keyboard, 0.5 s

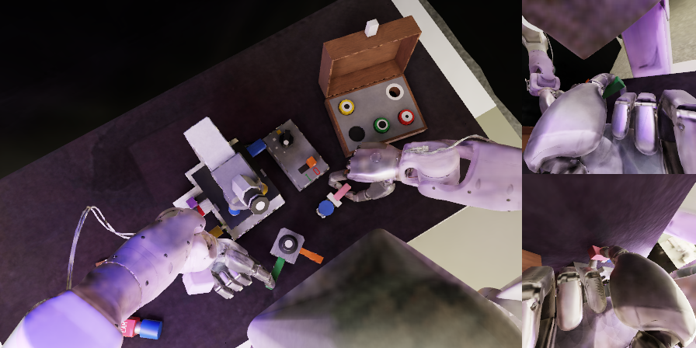R 188 932 153, -30 92 -27, 71 2 -71, 13, tips -52 -84 193, -47 -102 193, -28 -76 100, -9 -79 93, 10 -87 83. L 19 867 -49, 79 5 -62, -13 99 -7, 20, tips -47 82 195, -47 111 195, -23 75 103, -3 77 97, 16 85 87. Camera 952, 0 98 20, 100 0 0

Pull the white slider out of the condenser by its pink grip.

R> f6 i1 x13 L> x15
